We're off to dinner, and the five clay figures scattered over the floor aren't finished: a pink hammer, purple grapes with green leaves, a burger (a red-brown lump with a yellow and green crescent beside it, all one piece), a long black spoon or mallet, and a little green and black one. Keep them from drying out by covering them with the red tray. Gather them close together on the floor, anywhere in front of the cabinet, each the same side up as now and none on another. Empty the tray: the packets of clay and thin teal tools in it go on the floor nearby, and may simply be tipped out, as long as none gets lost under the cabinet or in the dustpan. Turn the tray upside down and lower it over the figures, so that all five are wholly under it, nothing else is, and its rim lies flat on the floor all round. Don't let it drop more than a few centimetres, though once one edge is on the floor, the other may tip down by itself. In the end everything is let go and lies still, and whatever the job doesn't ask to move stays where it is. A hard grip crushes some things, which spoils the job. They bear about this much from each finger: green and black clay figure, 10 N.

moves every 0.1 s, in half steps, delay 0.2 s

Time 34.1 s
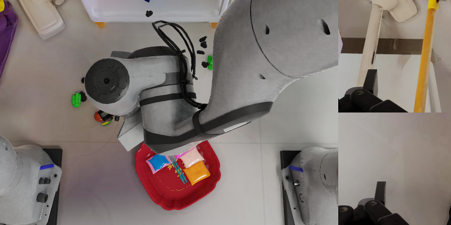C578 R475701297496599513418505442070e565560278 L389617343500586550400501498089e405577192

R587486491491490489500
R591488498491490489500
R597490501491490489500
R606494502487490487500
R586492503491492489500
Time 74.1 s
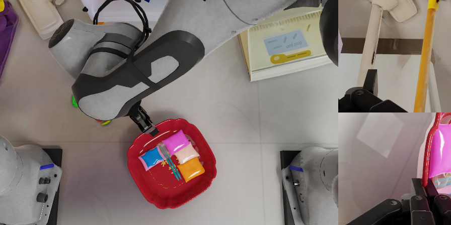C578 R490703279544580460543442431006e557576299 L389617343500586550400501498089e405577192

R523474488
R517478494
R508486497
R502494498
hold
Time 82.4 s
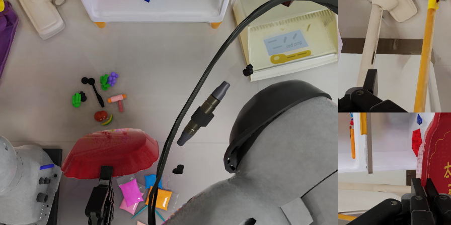C578 R470654257504518598500598482006e539573249 L389617343500586550400501498089e405577192

R475502598501454494494
R488498571501464494494
R490500569501466492494
R484502571501464492494
R477504582501460492494
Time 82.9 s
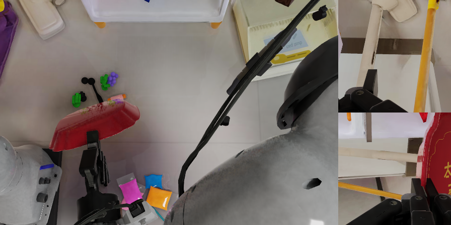C578 R462655273483518597503598482006e548565255 L389617343500586550400501498089e405577192

R488504569501468492494
R490506573501468492494
R486506571501466492494
R479508578499462492494
R491508563499470492494
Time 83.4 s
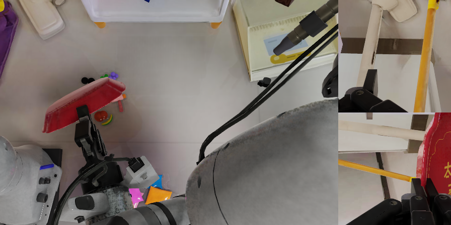C578 R455656285465517592506598484006e555560259 L389617343500586550400501498089e405577192

R493510568499470494494
R489512565499468494494
R484514573498462496494
R495516560496472496494
R498524558494474495494
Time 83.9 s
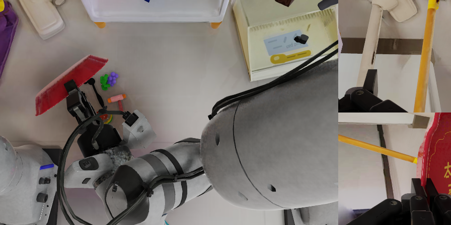C578 R448656299449516584511599487006e560558262 L389617343500586550400501498089e405577192

R497530548494474495494
R498528534494476495494
R505544525494484495494
R511556511492490495494
R512564499492492495494
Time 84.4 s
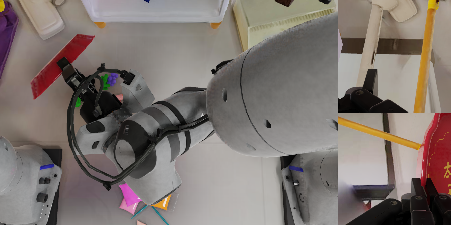C578 R443658311437515576512599491006e561558267 L389617343500586550400501498089e405577192

R513560495492494495494
R512552497494496495494
R512544499
R512538499
R510536499
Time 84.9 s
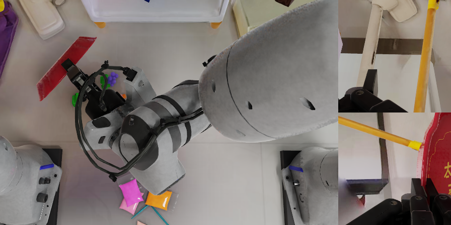C578 R443665312434517573514598490006e559560270 L389617343500586550400501498089e405577192

R510536499
R510534499
R508530499
R508524497
R508518497
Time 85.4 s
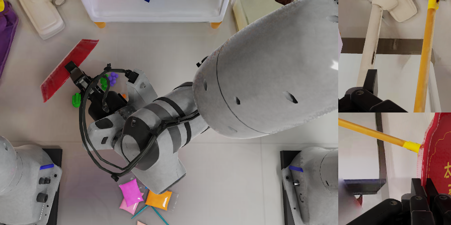C578 R443669312434517573514598490006e557562272 L389617343500586550400501498089e405577192

R508514497
R508514497
R508514497
R508514497
R508512497
R508508499
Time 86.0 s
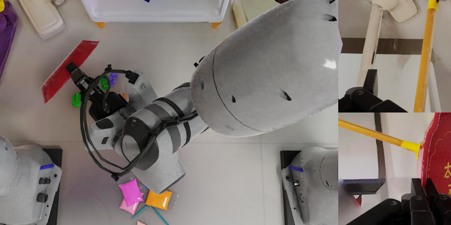C578 R443670312434518573514598489006e556562273 L389617343500586550400501498089e405577192

R508504499
R506500501
R504498500
hold
R500496500
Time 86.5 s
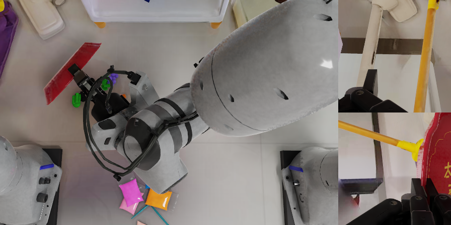C578 R444672311434519573515598488006e556563273 L389617343500586550400501498089e405577192

R500494498
R500494498
R500494498
R500494498
R500496498
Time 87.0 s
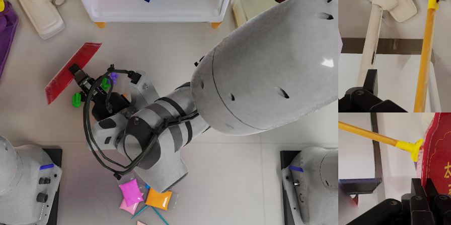C578 R444672312434519573515598488006e556563273 L389617343500586550400501498089e405577192

hold
hold
hold
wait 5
R502506502
R502514502
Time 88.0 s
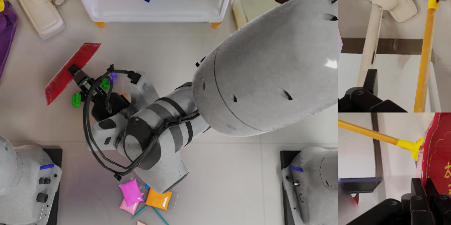C578 R444671311434519572515598488006e556562273 L389617343500586550400501498089e405577192

R502520502
R500526502
R498522502
R496520504
R494514503
R493512505
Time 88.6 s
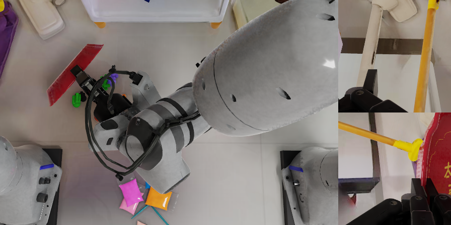C578 R445673311434520572516598488006e556562273 L389617343500586550400501498089e405577192

R504512496500502502514
R513516489500502500506
R526526479498502498515
R536536470496502496506
R542544466495502493515
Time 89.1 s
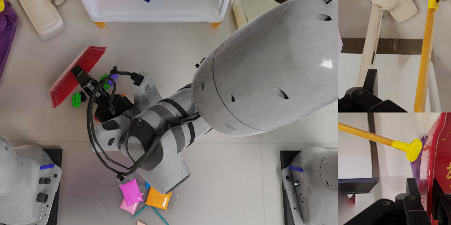C578 R446674311434521572517598487015e556563273 L389617343500586550400501498089e405577192

R544548467493502491508
R544552469491502489514
R541554470489502489508
R539562472488502485512
R535568472484502482507
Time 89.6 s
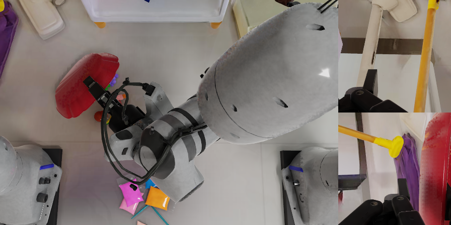C578 R453682305434526570521596484035e556563273 L389617343500586550400501498089e405577192

R531574473482502482512
R529576475482500480507
R524572481486502482508
R521568488488502485500
R519564492489502487505
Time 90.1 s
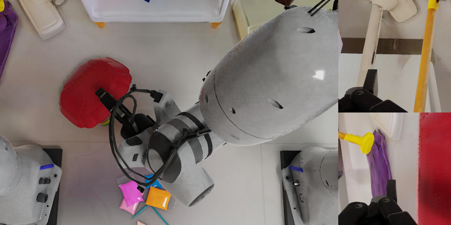C578 R459692300435537566530593477053e555563274 L389617343500586550400501498089e405577192

R517564492489502487500
R515564494491500487505
R513562493491500489500
R509558495493500491500
R503556494493498491500
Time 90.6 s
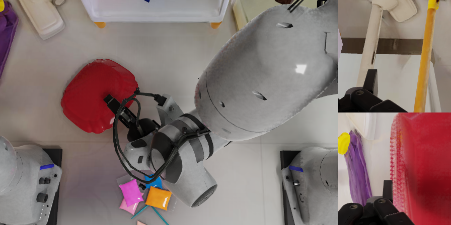C578 R462700298438544564535589472060e552566276 L389617343500586550400501498089e405577192

R498542498495498493500
R494532501
R498522498
R505516492
R511514487
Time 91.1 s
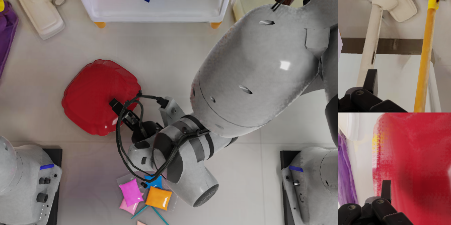C578 R465706297439548563538588470061e550568279 L389617343500586550400501498089e405577192

R518512482
R521508478
R523504474
R523496474
R525490477
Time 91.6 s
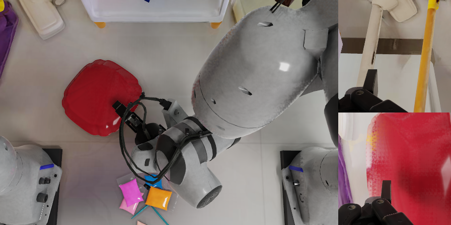C578 R467708295439549562539587469061e550568278 L389617343500586550400501498089e405577192

R531476475
R537466474
R552444463
R565426455
R565424457
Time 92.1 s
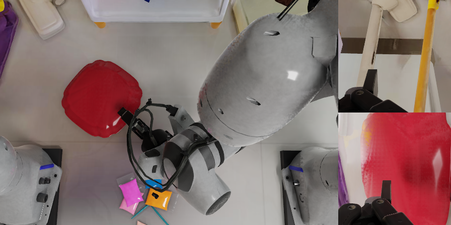C578 R471707290439551561540586469061e552566276 L389617343500586550400501498089e405577192

R560426462
R543444479
R527462489
R515480494
R509492495
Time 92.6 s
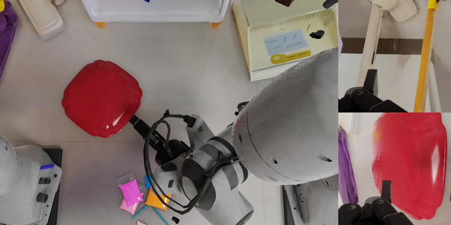C578 R480698284438549561539587470061e561558266 L389617343500586550400501498089e405577192

R505498492
R503498492
R501498494
hold
hold
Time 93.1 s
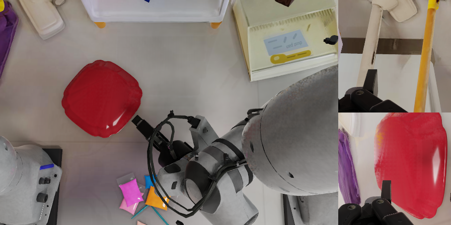C578 R481696283439549562539587470061e564556263 L389617343500586550400501498089e405577192

hold
R502500504
R502502504
hold
hold
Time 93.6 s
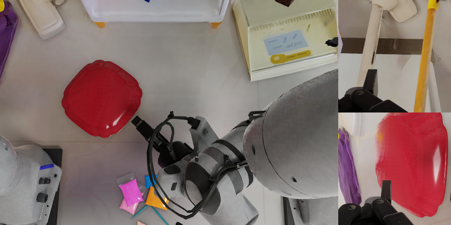C578 R481696283439549562539587469061e564556262 L389617343500586550400501498089e405577192

hold
hold
hold
hold
hold
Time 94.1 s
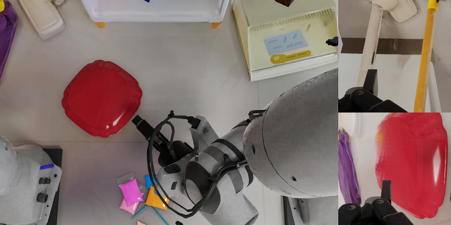C578 R481696283439549562539587469061e564556262 L389617343500586550400501498089e405577192

hold
hold
hold
hold
hold
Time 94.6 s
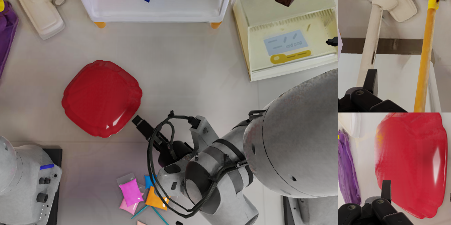C578 R481696283439549562539587469061e564556262 L389617343500586550400501498089e405577192

hold
hold
hold
hold
hold
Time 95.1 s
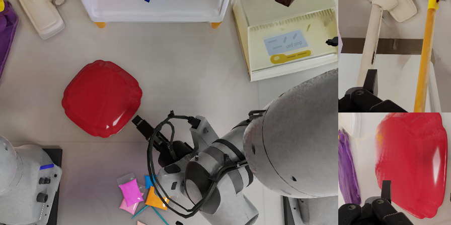C578 R481696283439549562539587469061e564556262 L389617343500586550400501498089e405577192

done
